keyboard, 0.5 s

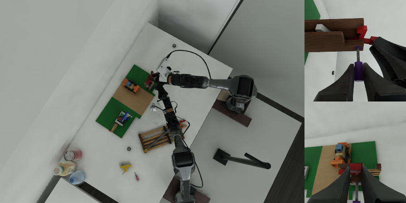R 8 1271 342, -68 68 26, 53 21 82, 15. L 42 1312 304, -32 0 95, 2 -100 1, 12. Camera 1440, 0 99 17, 100 0 0

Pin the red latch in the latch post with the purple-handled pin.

R> x15 L> a4 r1 w2 x12
